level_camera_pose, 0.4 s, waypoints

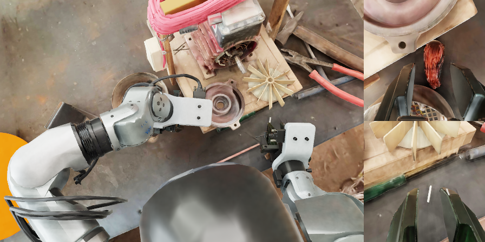R 198 621 104, -2 58 82, 100 6 -2, 20. L -2 631 128, 34 94 6, -9 9 -99, 37. Camera 670, 0 98 19, 100 0 0
R550655276498558582600506498020 L499658282534594506491509401037

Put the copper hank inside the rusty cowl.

L500663282534594506491510401036
